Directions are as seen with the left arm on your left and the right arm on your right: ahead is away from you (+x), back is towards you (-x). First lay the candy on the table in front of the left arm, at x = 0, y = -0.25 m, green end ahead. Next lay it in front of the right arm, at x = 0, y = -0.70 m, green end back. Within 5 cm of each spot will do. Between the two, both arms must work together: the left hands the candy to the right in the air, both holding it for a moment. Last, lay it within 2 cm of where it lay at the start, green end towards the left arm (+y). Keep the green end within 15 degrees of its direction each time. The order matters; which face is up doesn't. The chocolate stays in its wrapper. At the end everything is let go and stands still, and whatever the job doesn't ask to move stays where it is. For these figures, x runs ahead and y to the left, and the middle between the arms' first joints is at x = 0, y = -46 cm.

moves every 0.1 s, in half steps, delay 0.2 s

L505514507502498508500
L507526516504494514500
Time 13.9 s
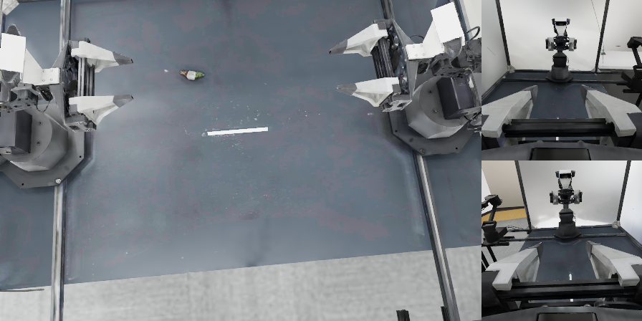C576 R534644324401495489489501599063 L451644319600495509508497400062

L515552534510488535500
L522570550514484552500
L527578562514484564500
L530580564514486568500
L531580566510490570500
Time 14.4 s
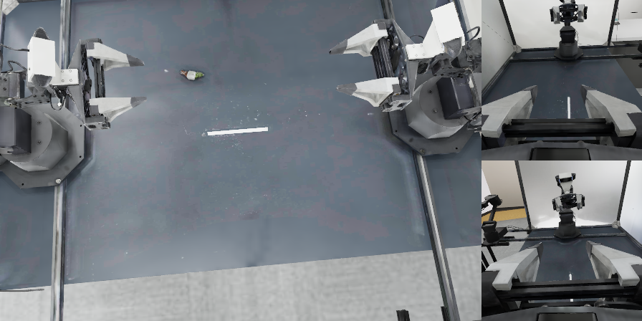C576 R534644324401495489489501599063 L455661327594531517514512402062

L531580566509494572500
L530580568505498572500
L531580566500500572500
L531580566495502569500
L531582566492506569500
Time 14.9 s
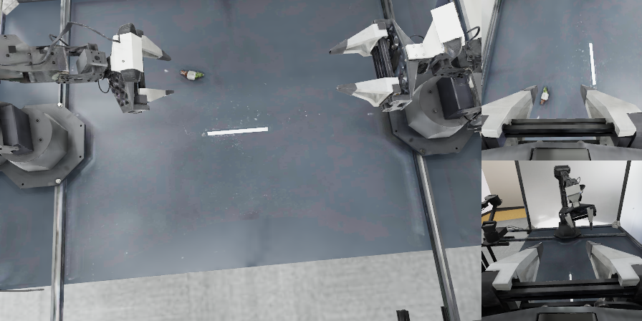C576 R534644324401496489489501599063 L461680340565573521505524403062

L529582563487510566500
L526584559483512566500
L524582551479514561500
L522582542478516559500
L514562529485510538500
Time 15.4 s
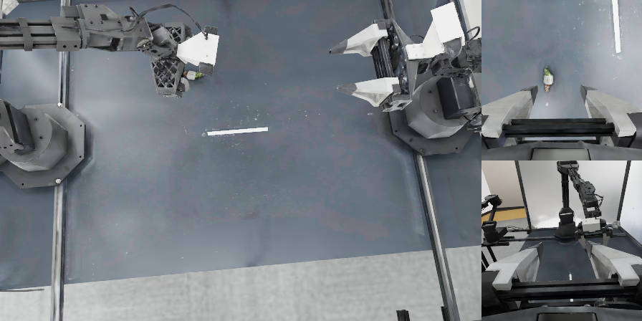C576 R534644324401496489489501599063 L466703352517598508483511402062

L509542517492504518500
L509510512
L508492509
L508482509
L507478508
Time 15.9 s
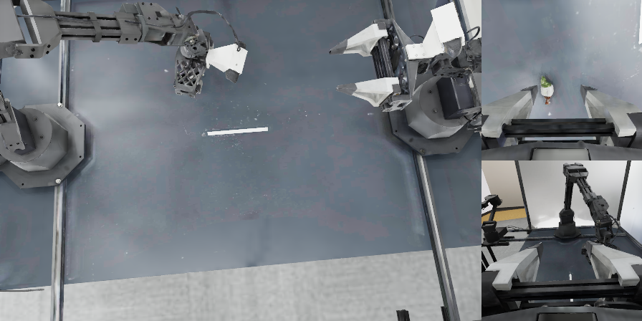C576 R534644324401496489489501599063 L467716355497600500476499403062

L507478508
L507478508
L508478507
L506482506
L503486502
L502490501
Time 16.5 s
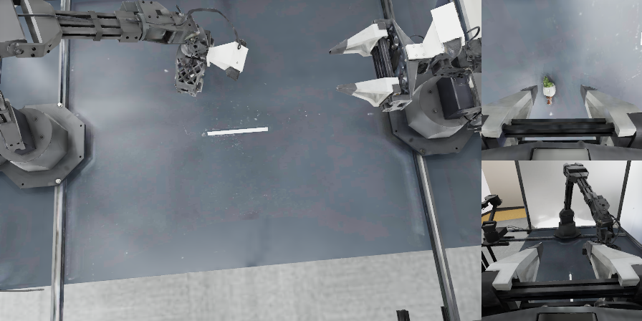C576 R534644324401496489489501599063 L467714355498600500477500403062

L502494501
L500498500
hold
hold
L500504504500500500486
L499510506500498500486
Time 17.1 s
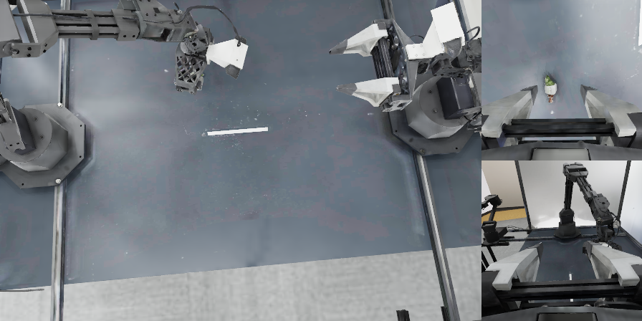C576 R534644324401496489489501599063 L467713356499600501477500403062

L498514511500496500492
L498514508
L496518507
L494524506
L494526506498496503500
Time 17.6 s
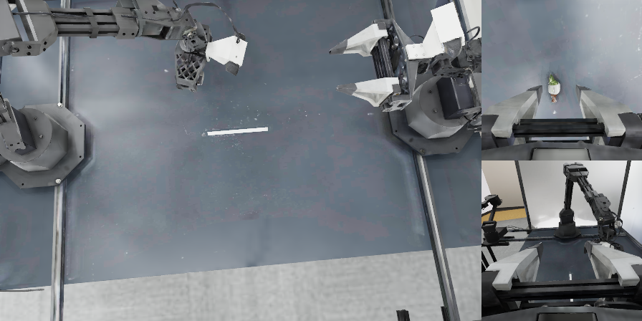C576 R534644324401496489489501599063 L468713357500600501479501402049

L494526503
L491526504
L491528504
L488530505497496505500
L486532504497496505500
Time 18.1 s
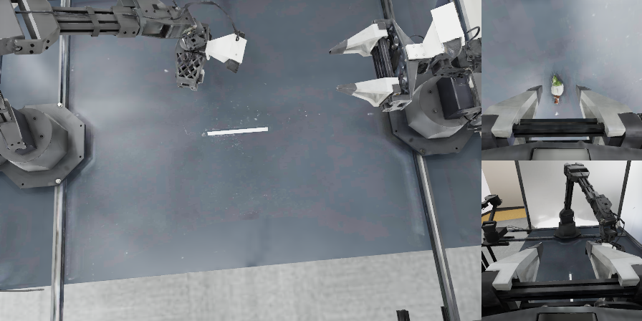C576 R534644324401496489489501599063 L467715359501600501481502402049

L483534502
L482536499
L480536498
L479536497497500505500
L479536497497502505500
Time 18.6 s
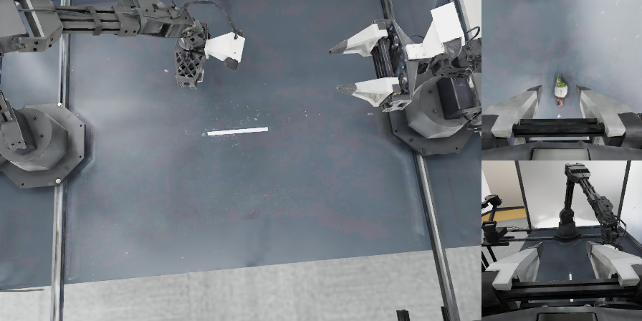C576 R534644324401496489489501599063 L467717361501600501482502402049

L477536496497502505500
L477536496496500507500
L478536494496500507500
L477536496496500507500
L477536496497502505500
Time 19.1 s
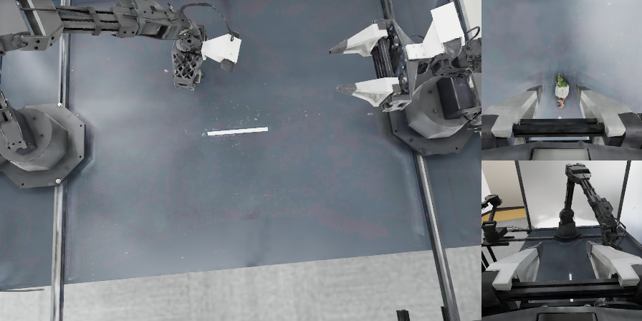C576 R534644324401496489489501599063 L464720362502600501482502402049

L477536496497502505500
L479536497497500505500
L477536496496500507500
L478534494496500507500
L500500500500500500500
